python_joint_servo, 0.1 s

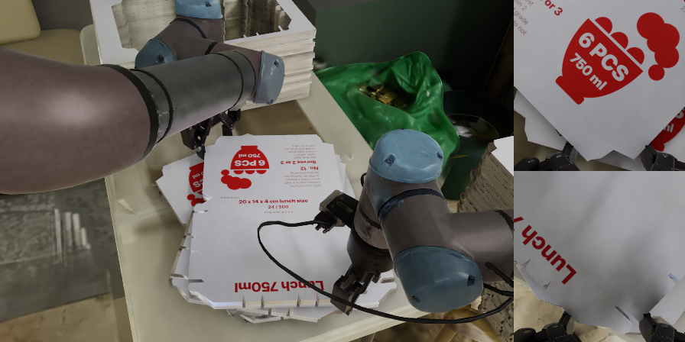R joints 97 -84 130 -138 -89 140, 406 -111 53, 3 2 -100, 75 -66 1, 71. L joints 69 -46 71 -113 -92 -69, 740 151 53, -3 -3 -100, -75 66 0, 69. Camera -6 37 734, 71 2 -71, 3 -100 0
right.servo_j([1.701, -1.459, 2.264, -2.415, -1.545, 2.437])
right.gripper.move(0.071)
left.servo_j([1.205, -0.808, 1.236, -1.976, -1.614, -1.203])
left.gripper.move(0.069)

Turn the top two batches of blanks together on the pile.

right.servo_j([1.728, -1.466, 2.273, -2.429, -1.542, 2.512])
right.gripper.move(0.070)
left.servo_j([1.194, -0.795, 1.210, -1.960, -1.616, -1.162])
left.gripper.move(0.070)
